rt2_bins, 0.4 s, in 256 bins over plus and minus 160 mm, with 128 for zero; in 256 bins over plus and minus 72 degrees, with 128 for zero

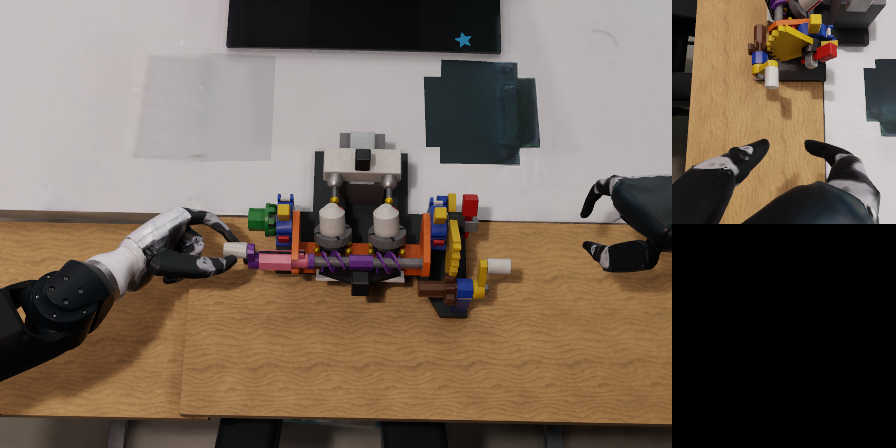R 483 -244 178, -3 48 -87, 100 8 1, 29, tips 10 92 162, 11 144 178, -5 100 117, -19 108 113, -38 117 111. L 450 141 100, -2 -97 -25, 94 7 -34, 16, tips 11 106 157, 12 150 160, 26 112 111, 34 109 111, 57 108 108. Camera 119 -9 1117, 35 3 -94, 10 -100 0

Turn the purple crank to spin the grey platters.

0 128 128 128 128 128 128 119 128 128 128 128 128 128 128 128 128 128 128 128 128 128 128 121 129 124 129 128 128 255 128 128 128 128 128 128 128 128 128 128 128 128 128 128 128
